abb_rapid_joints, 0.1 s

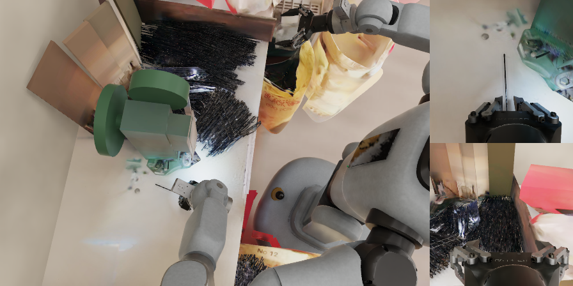R joints -107 40 55 124 48 -34 -6, 431 -349 217, 80 21 -56, 27 -96 1, 102. L joints 151 47 -62 -105 -143 -7 -36, 453 243 28, 37 3 -93, 9 -100 1, 21. Camera 287 314 1270, 12 -22 -97, -87 -49 0
T_ROB_R: MoveAbsJ [-106.9,39.7,54.7,124.3,48.1,-33.8,-6.4], vmax, fine, tool0;
T_ROB_R: g_MoveTo 101.8;
T_ROB_L: MoveAbsJ [150.6,46.8,-61.6,-105.4,-142.8,-6.7,-35.5], vmax, fine, tool0;
T_ROB_L: g_MoveTo 21.2;

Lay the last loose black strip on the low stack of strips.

T_ROB_L: MoveAbsJ [149.9,48.1,-61.2,-103.7,-144.1,-5.1,-34.3], vmax, fine, tool0;
T_ROB_L: g_MoveTo 21.8;
